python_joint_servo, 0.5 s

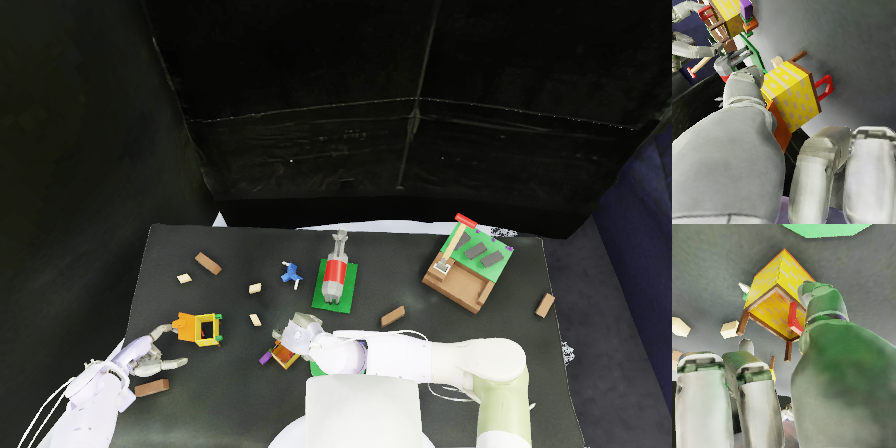R joints 73 -20 -12 97 -127 20 -22, 386 122 81, 22 7 -97, -66 -72 -20, 66, tips -50 -65 199, -47 -141 197, -18 -81 94, 4 -77 91, 19 -89 78. L joints -5 -68 74 75 -74 17 22, 373 427 63, 8 -79 -61, 87 36 -34, 83, tips -57 56 197, -56 154 196, -19 77 97, 5 76 97, 19 85 80. Camera 75 38 1285, 47 -2 -88, -2 -100 1
right.servo_j([1.278, -0.354, -0.203, 1.688, -2.216, 0.350, -0.375])
right.gripper.move(0.066)
right.move_thumb(-0.050, -0.065, 0.199)
right.move_index(-0.047, -0.141, 0.197)
right.move_middle(-0.018, -0.081, 0.094)
right.move_ring(0.004, -0.077, 0.091)
right.move_little(0.019, -0.089, 0.078)
left.servo_j([-0.095, -1.184, 1.292, 1.301, -1.298, 0.301, 0.390])
left.gripper.move(0.083)
left.move_thumb(-0.057, 0.056, 0.197)
left.move_index(-0.056, 0.154, 0.196)
left.move_middle(-0.019, 0.077, 0.097)
left.move_ring(0.005, 0.076, 0.097)
left.move_little(0.019, 0.085, 0.080)

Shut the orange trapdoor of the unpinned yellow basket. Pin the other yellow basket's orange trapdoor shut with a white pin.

right.gripper.move(0.068)
left.servo_j([0.213, -1.184, 1.004, 1.269, -1.562, 0.125, 0.433])
left.gripper.move(0.086)
left.move_index(-0.055, 0.153, 0.196)
